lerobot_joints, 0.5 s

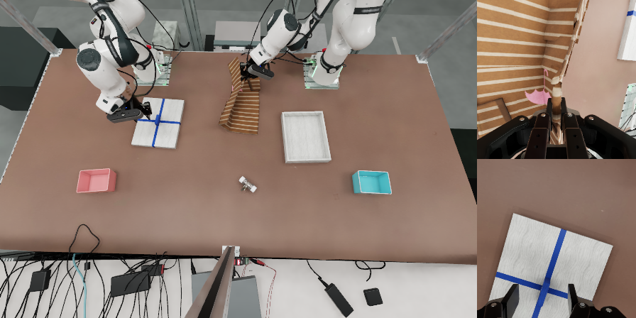R joints 50 -18 -35 -147 -14 132 12, 410 -419 203, 1 0 -100, 24 -97 0, 55. L joints -74 -4 -6 -153 -65 176 -19, 148 44 165, 2 -49 -87, 5 -87 49, 12. Camera 872 33 1034, -31 -1 -95, -2 100 0
{"right_j1.pos": 49.8, "right_j2.pos": -18.5, "right_j3.pos": -35.1, "right_j4.pos": -147.4, "right_j5.pos": -14.1, "right_j6.pos": 132.0, "right_j7.pos": 11.5, "right_grip.pos": 63, "left_j1.pos": -73.7, "left_j2.pos": -4.1, "left_j3.pos": -5.9, "left_j4.pos": -152.6, "left_j5.pos": -65.2, "left_j6.pos": 175.6, "left_j7.pos": -19.5, "left_grip.pos": 13}

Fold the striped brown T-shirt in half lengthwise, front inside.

{"right_j1.pos": 49.8, "right_j2.pos": -18.5, "right_j3.pos": -35.1, "right_j4.pos": -147.4, "right_j5.pos": -14.1, "right_j6.pos": 132.0, "right_j7.pos": 11.5, "right_grip.pos": 63, "left_j1.pos": -77.9, "left_j2.pos": -3.3, "left_j3.pos": -1.2, "left_j4.pos": -152.1, "left_j5.pos": -110.4, "left_j6.pos": 174.2, "left_j7.pos": 28.6, "left_grip.pos": 0}
